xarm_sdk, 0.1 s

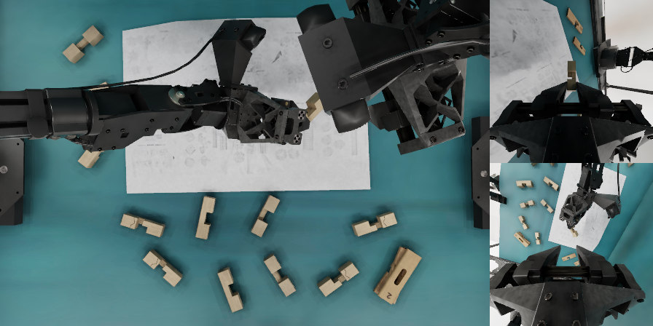R 85 -116 268, -12 24 -96, 95 32 -3, 35. L 74 -71 96, 3 -79 -61, -26 -60 76, 19. Camera -4 6 698, 2 0 -100, 1 -100 0
right.set_servo_cartesian([85.3, -116.1, 267.6, -178.0, -15.6, 108.3])
right.set_gripper_position(468)
left.set_servo_cartesian([73.7, -71.5, 96.4, 129.0, -12.9, -8.4])
left.set_gripper_position(248)

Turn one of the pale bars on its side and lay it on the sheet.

right.set_servo_cartesian([87.3, -117.8, 264.6, -177.7, -15.1, 108.0])
right.set_gripper_position(467)
left.set_servo_cartesian([74.2, -36.5, 60.7, 149.5, -26.7, -5.2])
left.set_gripper_position(0)
